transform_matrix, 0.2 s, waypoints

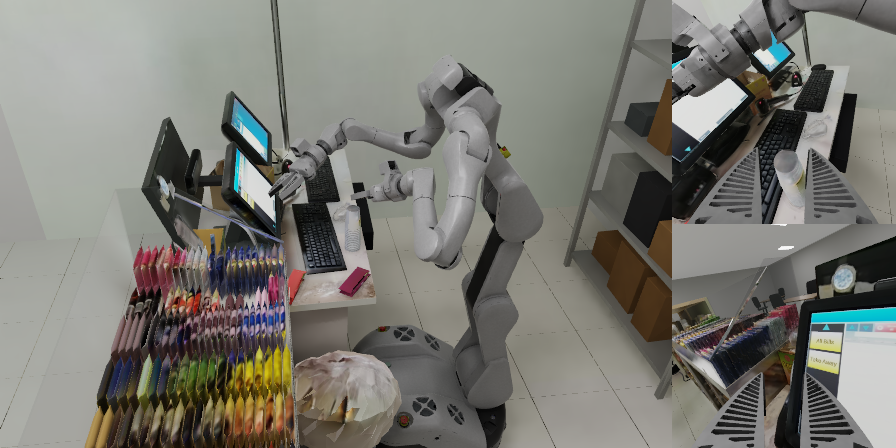R 550 -121 285, 67 69 -29, 63 -73 -28, 49. L 252 -139 245, 45 -69 -56, -89 -41 -22, 62. Camera 526 1632 1351, -8 -82 -56, -99 10 0
right matrix: 0.400 0.628 0.668 0.550 -0.002 -0.728 0.685 -0.121 0.917 -0.275 -0.290 0.285; gripper: 0.049
left matrix: 0.078 -0.888 0.454 0.252 -0.597 -0.406 -0.692 -0.139 0.798 -0.217 -0.562 0.245; gripper: 0.062

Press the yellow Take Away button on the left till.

right matrix: 0.417 0.684 0.598 0.591 0.001 -0.659 0.752 -0.103 0.909 -0.313 -0.276 0.290
left matrix: 0.079 -0.888 0.454 0.252 -0.598 -0.406 -0.691 -0.139 0.798 -0.217 -0.563 0.245; gripper: 0.064
